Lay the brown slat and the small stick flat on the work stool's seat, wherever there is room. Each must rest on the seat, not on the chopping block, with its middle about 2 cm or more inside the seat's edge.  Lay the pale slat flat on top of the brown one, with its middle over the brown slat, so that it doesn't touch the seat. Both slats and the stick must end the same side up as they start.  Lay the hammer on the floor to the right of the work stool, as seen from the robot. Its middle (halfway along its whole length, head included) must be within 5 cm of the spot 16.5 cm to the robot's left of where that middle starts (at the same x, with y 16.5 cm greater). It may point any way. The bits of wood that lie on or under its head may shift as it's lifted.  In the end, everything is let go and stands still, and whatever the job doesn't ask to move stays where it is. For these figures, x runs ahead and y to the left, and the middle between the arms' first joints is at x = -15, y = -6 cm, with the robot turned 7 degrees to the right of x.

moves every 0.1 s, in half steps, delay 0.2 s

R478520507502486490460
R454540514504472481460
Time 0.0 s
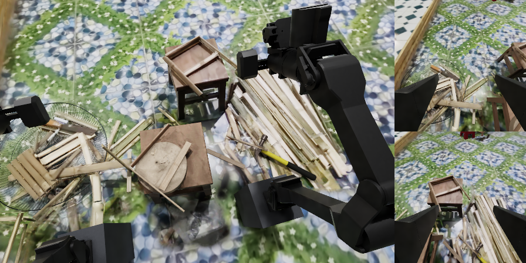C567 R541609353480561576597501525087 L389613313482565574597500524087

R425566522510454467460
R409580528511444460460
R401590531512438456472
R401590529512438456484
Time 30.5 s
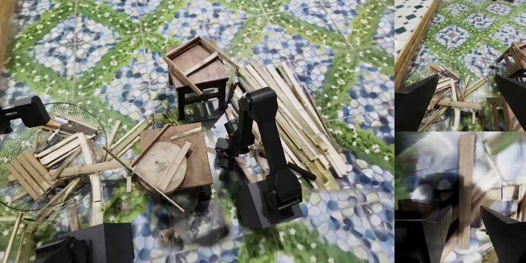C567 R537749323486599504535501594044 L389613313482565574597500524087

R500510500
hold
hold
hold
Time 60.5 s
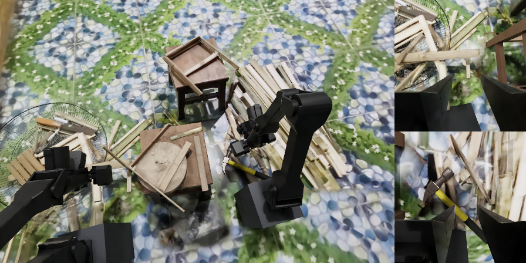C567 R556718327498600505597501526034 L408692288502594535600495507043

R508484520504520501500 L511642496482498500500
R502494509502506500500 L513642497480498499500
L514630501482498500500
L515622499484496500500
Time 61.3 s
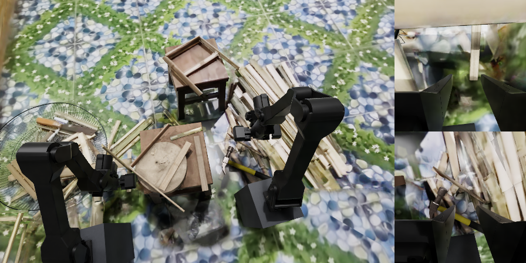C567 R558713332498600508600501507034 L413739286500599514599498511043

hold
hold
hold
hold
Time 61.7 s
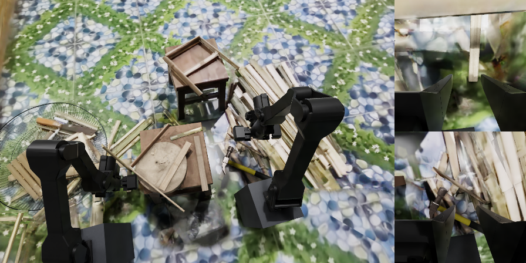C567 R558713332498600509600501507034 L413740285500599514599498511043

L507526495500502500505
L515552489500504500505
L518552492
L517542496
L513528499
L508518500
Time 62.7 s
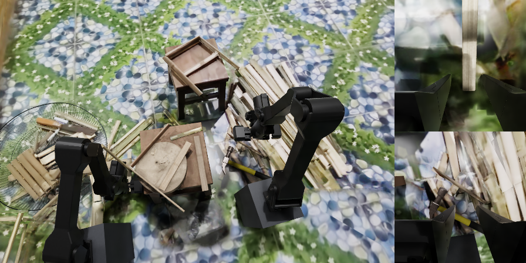C567 R558713332498600509600501507034 L418752284501599515600498509048

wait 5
L500500500500500498460
L500502500500500500460
L500502500500502500467
L500500500500500500485
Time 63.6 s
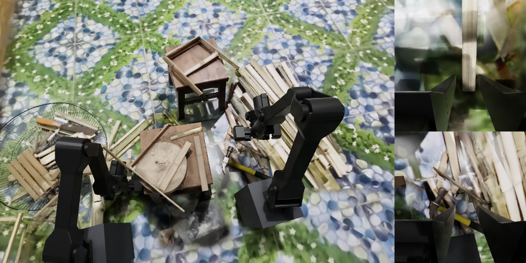C567 R558713332498600509600501507034 L417752285500599515599498510017

L500500500500500500485
L500500498500500500485
hold
hold
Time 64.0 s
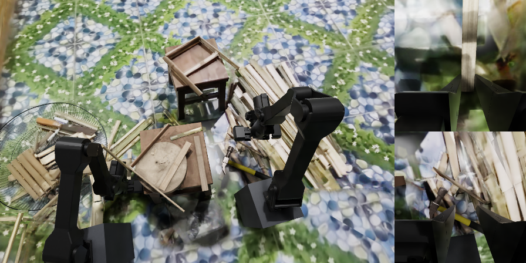C567 R558713333498600509600501507034 L417752285500599515600498509016

hold
L494484490496500499490
L488468483492500498490
L487448450479498493490
L486432419465498490490
L487414403459496491490
L489402405461496491490
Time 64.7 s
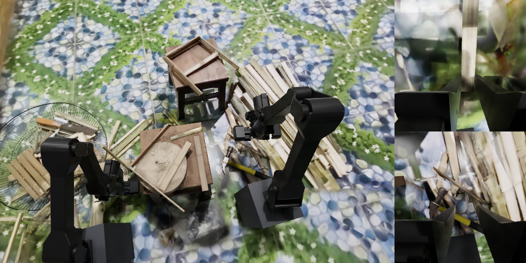C567 R558713333498600509600501507034 L415742275505600501599495511016

L493390423471494493490
L495380433477492495490
L495372458488492499490
L497368469494490501490
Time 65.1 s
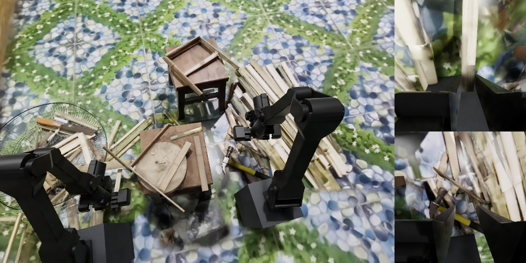C567 R558713333498600509600501507034 L413720259510597480598493516016

L501366486505490503490
L505364497512490503490
L509364506519488506490
L512362509523488507490
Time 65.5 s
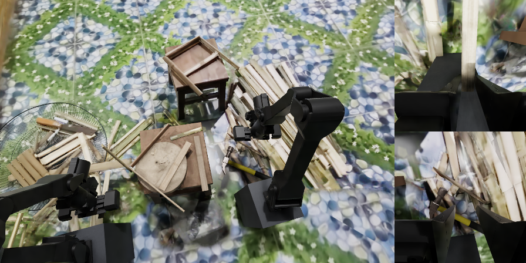C567 R558713333498600509600501507034 L414693255510598481597494523016

L520364511529488507490
L526364512531490507490
L536366512535490508490
L544368512537490509490
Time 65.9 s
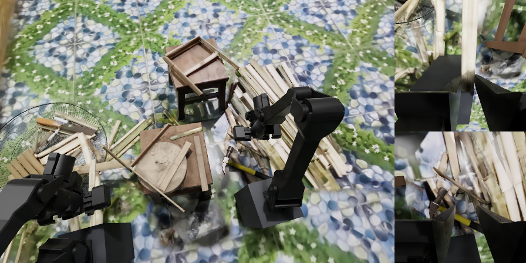C567 R558713333498600509600501507034 L418666258506600500596494529016

L562380514537490509490
L576390516537492509490
L596418518533496508490
L608438521527500506490
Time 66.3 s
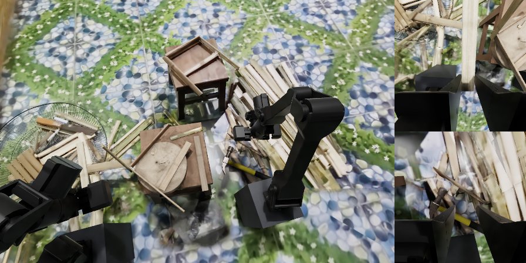C567 R558713333498600509600501507034 L430642261499597525594493533016

L622474524518506504490
L627496527512508503490
L629524530503510503490
L627538529498512502490
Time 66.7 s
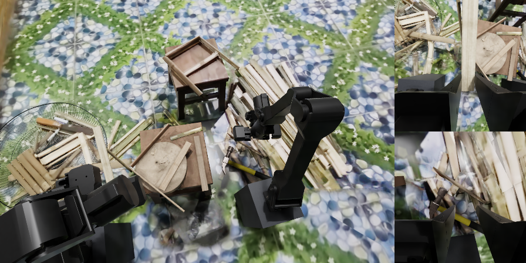C567 R558713333498600509600501507034 L453635266495592539596493528016

L622552530494512501490
L620560530492512500490
L614570530488512499490
L610574529486512499490
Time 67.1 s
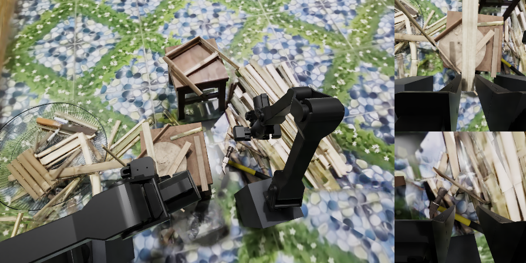C567 R558713333498600509600501507034 L478646272497593536598495521016

L603584526482508500490
L597590524480506497490
L581594523480504497490
L569592522482502498490
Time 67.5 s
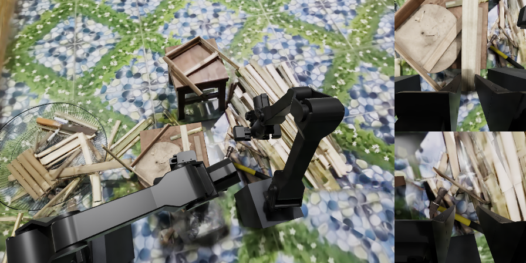C567 R558713333498600509600501507034 L498663277499597524599497516016

L542572514488500499490
L523552507494500499490
L510524502
L504506501
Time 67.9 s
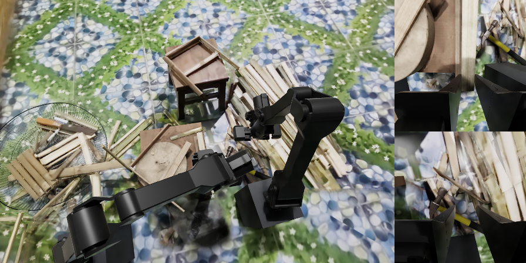C567 R558713333498600509600501507034 L508678280500599515599498516016

hold
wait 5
L486510497
L475524494
L479528495
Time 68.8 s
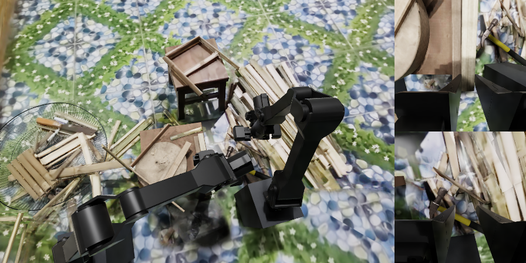C567 R558713333498600509600501507034 L507680279500599515599497516016

L492520498
L500510500
L500504500
hold
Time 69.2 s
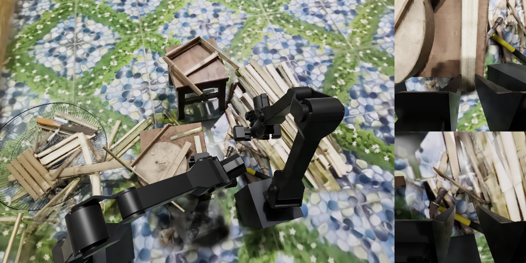C567 R558713333498600509600501507034 L505684279500599515599497516016

hold
L500502500500500500521
L500502500500500500521
L500502500500500500520
hold
